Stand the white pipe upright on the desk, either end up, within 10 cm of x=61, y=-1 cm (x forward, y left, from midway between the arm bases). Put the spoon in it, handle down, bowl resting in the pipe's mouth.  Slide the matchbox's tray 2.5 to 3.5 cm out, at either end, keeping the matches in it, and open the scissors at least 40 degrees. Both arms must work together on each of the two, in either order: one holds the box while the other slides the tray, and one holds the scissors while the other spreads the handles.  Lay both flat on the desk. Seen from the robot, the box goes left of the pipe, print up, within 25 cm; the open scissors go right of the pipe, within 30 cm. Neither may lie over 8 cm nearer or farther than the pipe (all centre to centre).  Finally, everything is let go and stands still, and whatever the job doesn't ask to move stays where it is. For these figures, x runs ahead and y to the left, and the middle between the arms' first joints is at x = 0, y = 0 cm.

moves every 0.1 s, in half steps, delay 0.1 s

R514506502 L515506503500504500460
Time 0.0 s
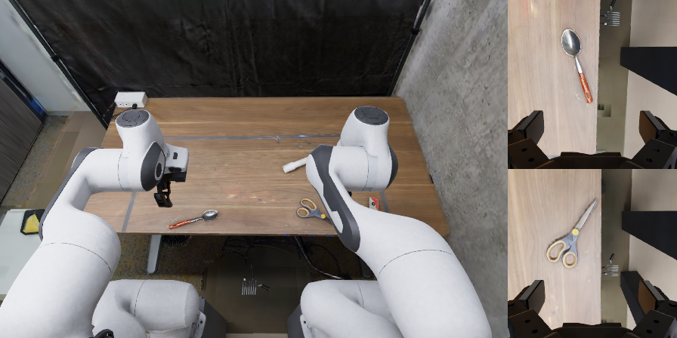C557 R556697356499600499497499400085e554612238 L430698356499600498500498400085e429611240

R529512503 L530512505500506500460
R552522509 L553522511500510500460
R560526511 L562526515500512500460
R560526511 L563526517502512499460
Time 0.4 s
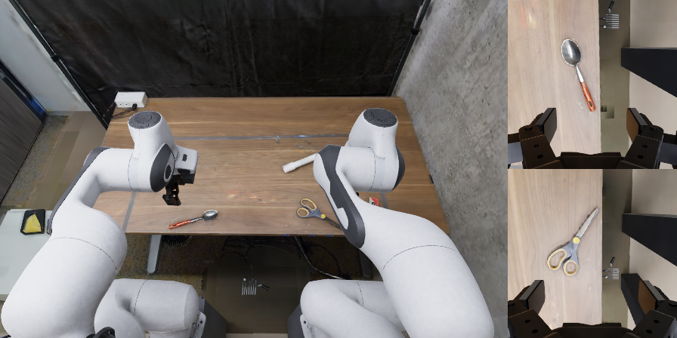C557 R563699357498600499497499400085e554611240 L438701357499600498494498400058e429610242

R559524510 L560526516502510499463
R562524510 L561526513499512498473
R566528510502500499500 L568528514499514498482
R542518507 L545516513500508500492
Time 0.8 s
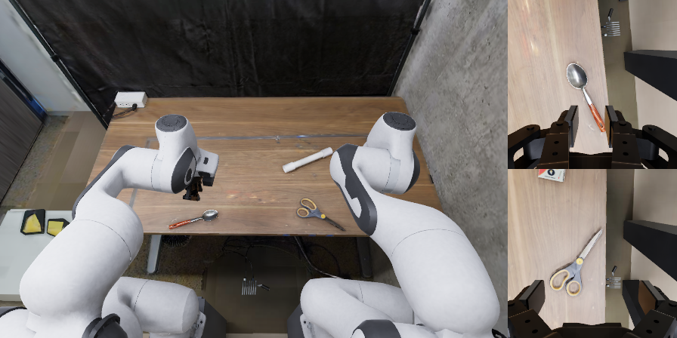C557 R576705359498600499497499400085e555609245 L451706360499600498484498401021e428607249

R539516506 L540514513500506500500
R549518508 L549518512500510500500
R571528510 L571528515502514499500
R546520510 L546520510500508500500
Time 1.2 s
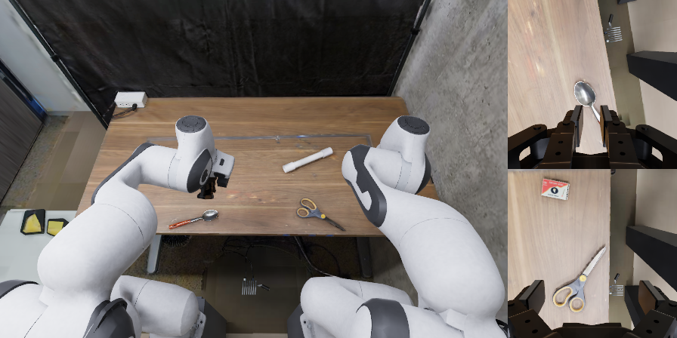C557 R586709360499600500497500400085e555607250 L461710362499600498477498403017e429605256

R536514508 L540516511499508498500
R543516509501498497500 L550518514499512498500
R564524510 L574530516500514500500
R542518507 L546520510500506500500
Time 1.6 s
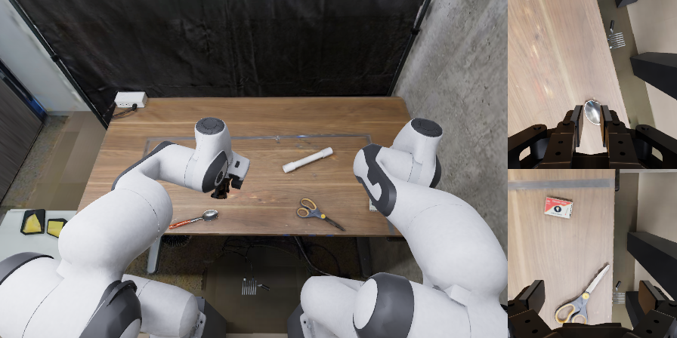C557 R594712361499600500497500400085e557605256 L470714364500600499470499405017e431604262

R521508505 L538514512502506499500
R515504503 L548516513502512499500
R524508503 L573530514500514500500
R520508503 L547522512498508501500
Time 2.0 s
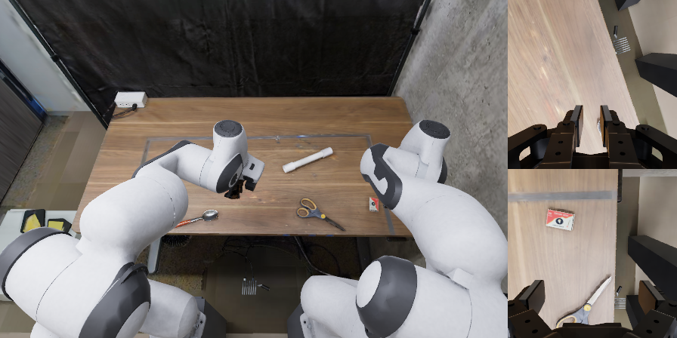C557 R600715362499600500497500400085e558604260 L480718366500600499463499407017e434603270

R508502503 L537516515500508500500
L548516513502512499500
L571528515500514500500
L545522513500508500500
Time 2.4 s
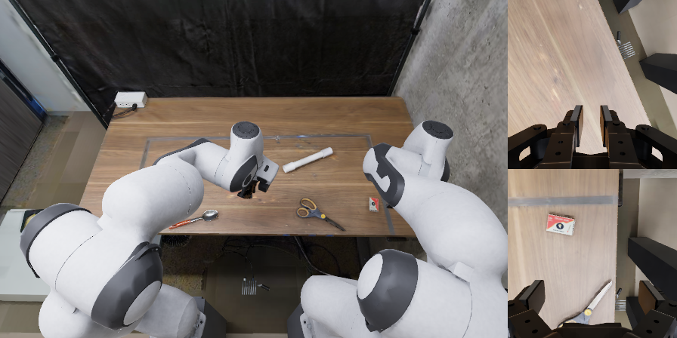C557 R603716363499600500497500400085e559604262 L493723369500600499455499411017e438604280

L539516514501506502500
L548516513503510501500
L573528514500514500500
L545522513500508500500
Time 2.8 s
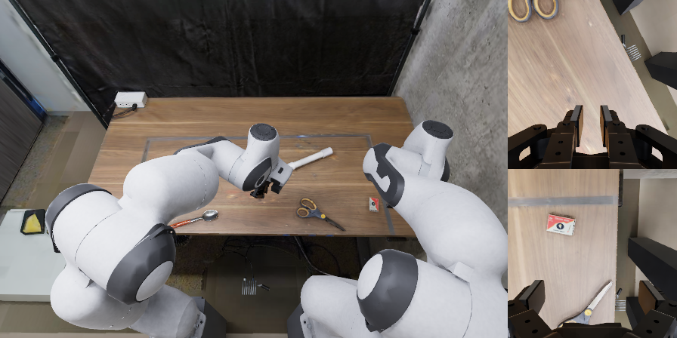C557 R603716363499600500498500400085e559604262 L502726370500600500449500414017e441605288

L537516515500508500500
L549516512503512501500
L573528514500514500500
L547524512500506500500
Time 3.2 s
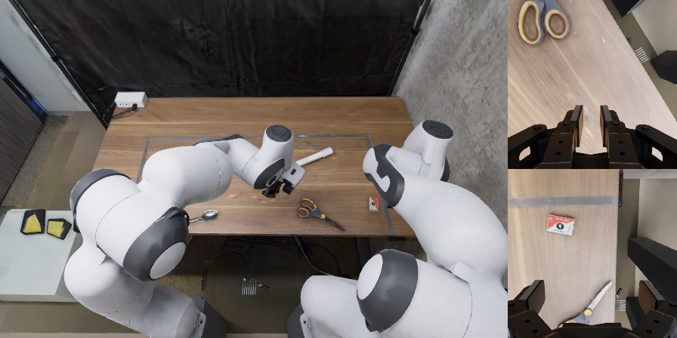C557 R603716363500600500498500400085e559604262 L512730373500600500442500418017e445607296

L540516515500506500500
L548516513501512502500
L573528514500514500500
L545524513500508500500
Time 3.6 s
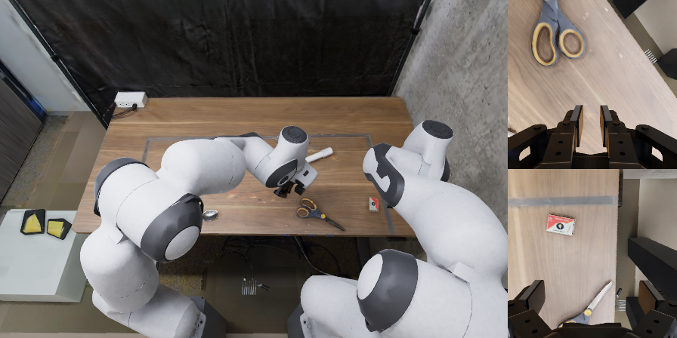C557 R603716363500600500498500400085e559604262 L523735375500600500436500423017e450611305

L537516515500508500500
L548516513501512502500
L573528514501514502500
L547522512500508500500
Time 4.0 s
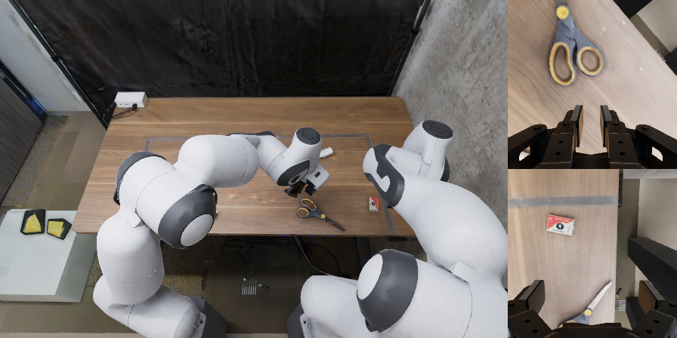C557 R603716363500600500498500400085e559604262 L535740377500600500429500429017e455617313

L532514513500506500500
L529510512501508502500
L543516509501508502500
L536518508500506500500
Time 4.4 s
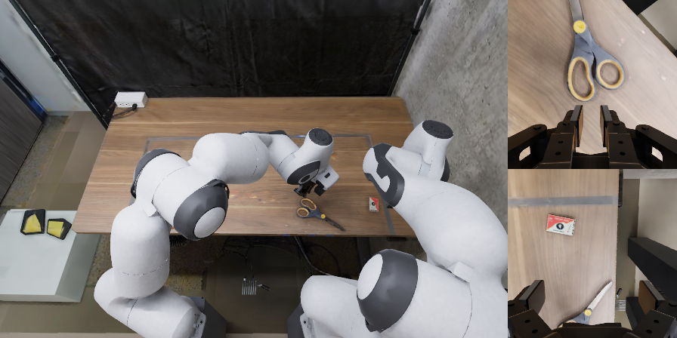C557 R603716363500600500498500400085e559604262 L544744379500600500425500434017e460622318

L521510509
L515506508500504500500
L517508502
L515508503501504502500
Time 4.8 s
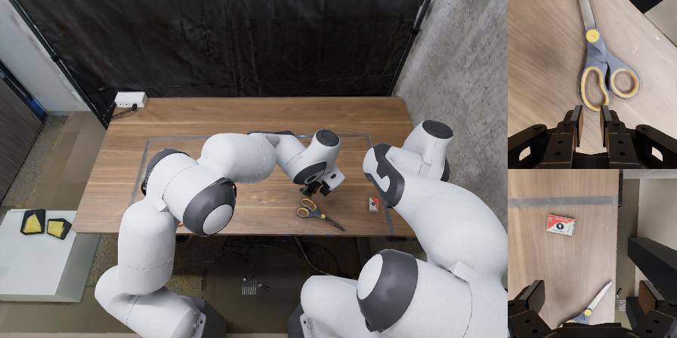C557 R603716363500600500498500400085e559604262 L549746380501600500423501436017e463626321

L512506505
L514506506
L514506506500502500500
L511506503
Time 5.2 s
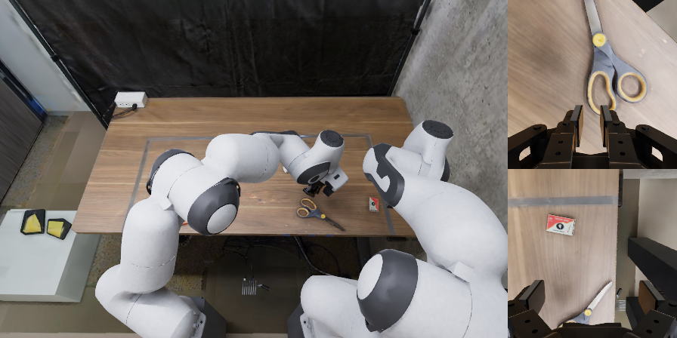C557 R603716363500600500498500400085e559604262 L551747381501600501422501437017e465628322

L504502503
hold
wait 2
L498512501
L500524500
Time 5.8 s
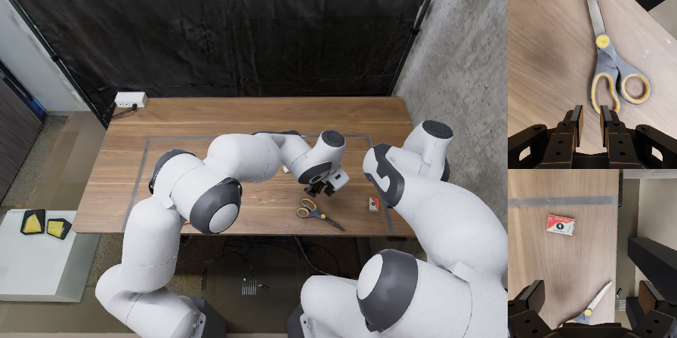C557 R603716363500600500498500400085e559604262 L552748381500600500422501438017e466629323

L500550500
L501566502
L501568502
L504560503
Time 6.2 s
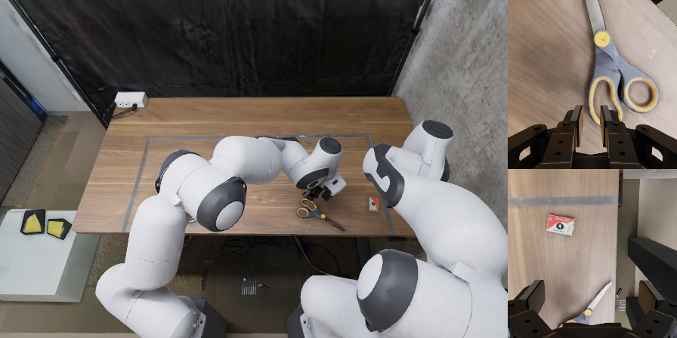C557 R603716363500600500498500400085e559604262 L552758381500600500422500438017e468633325

R498502501502496504460 L504540503
R496504502503492510460 L503532501
R494510501504482521460 L501518502
R493514504505476527460 L501510502
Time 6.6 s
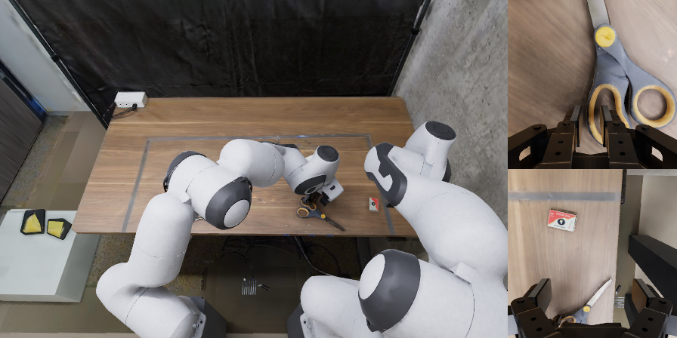C557 R602716363495600501503501400069e560604263 L552766381500600500422500438017e470637328

R494514505506474529465 L503504501500502500483
R492512506508474528474 L503502501500502500483
R491512505510474528483 L503502501500500500486
R494514505511474530491 L500502500500500500491
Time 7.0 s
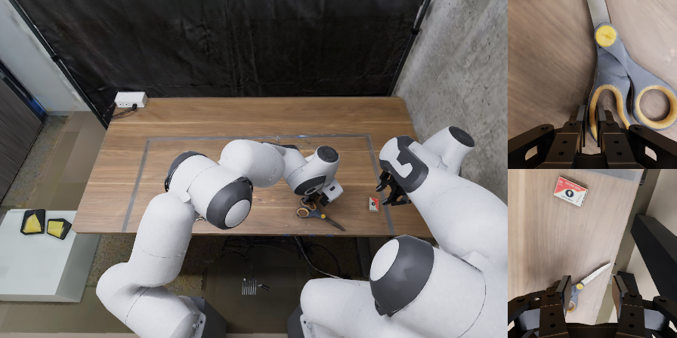C557 R600719363475597503521508403034e564604267 L552767381500600500421500438009e471638328

R494514505513476529500 L500500500500500500491
R495512507512476528500 L500500500500500500491
R492512506514476527500 L500490500
R495512507517478527500 L500478500
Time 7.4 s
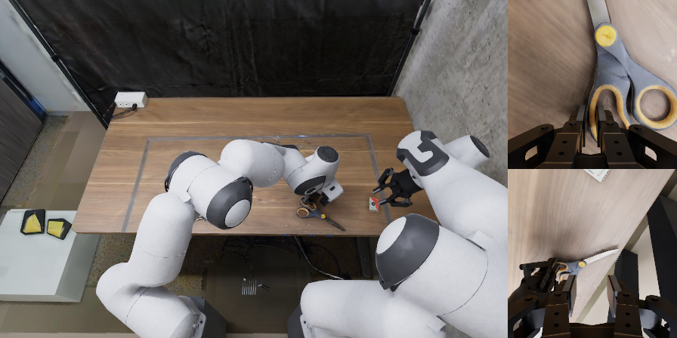C557 R598721363455589504536522409030e567604275 L552767381500600500421501438009e470638328

R495514507519478528500 L500452500
R496512505519478528500 L500438496
R497514506518480526500 L498448496
R496512509520480526500 L498466496
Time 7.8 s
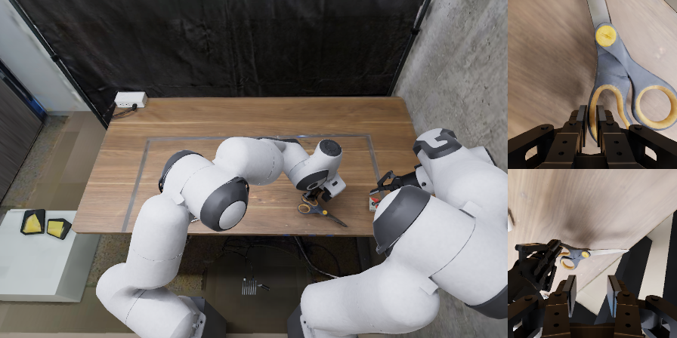C557 R596723364437578506544542420030e569605287 L552757382500600501421501438009e469634326

R495512507523482526500 L499490498497478499491
R497512504523484526500 L501498497500458500491
R499514503523484526500 L501500497501432502491
R497514506526484527500 L504500495500410500491
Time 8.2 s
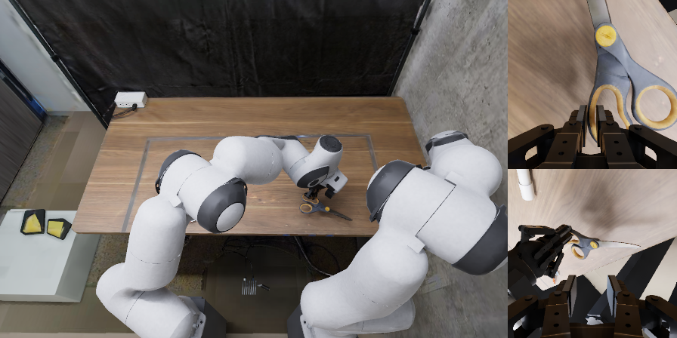C557 R594725364423563507544562435030e571609302 L552755382500600500438500422009e468632324

R496514509526486527500 L502498499500404500491
R498514505525488525500 L498498501502406499491
R498512505526488525500 L501500497502406499491
R497512506529490525500 L503500496500406500491
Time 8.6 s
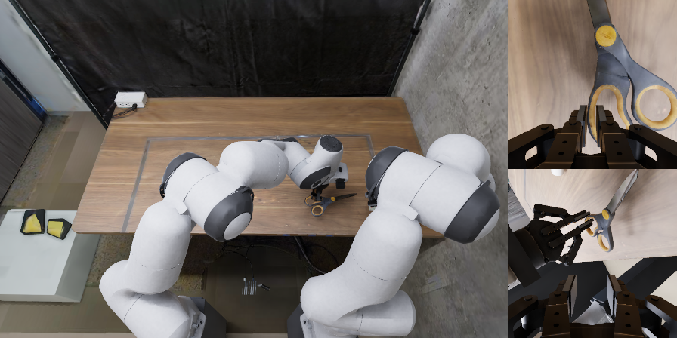C557 R592727365412547508538578450030e575616314 L552755382500600500496500400009e471631321

R497514506530490527500 L500500500500404500491
R497514504527492526500 L500498500501404502491
R498514505527494526500 L502498499501426502491
R498512505529496525500 L503498496500446500491
